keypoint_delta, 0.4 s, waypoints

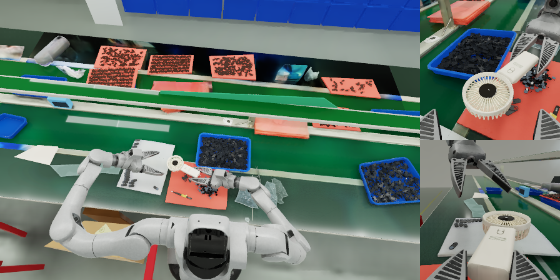R -60 1307 514, -94 23 27, 28 0 96, 55. L -241 1250 552, 76 61 22, 28 -1 -96, 119. Camera 1424, 2 87 49, 100 -3 0

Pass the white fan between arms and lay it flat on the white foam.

R500500500511500538489500461 L560554518502496499501500499
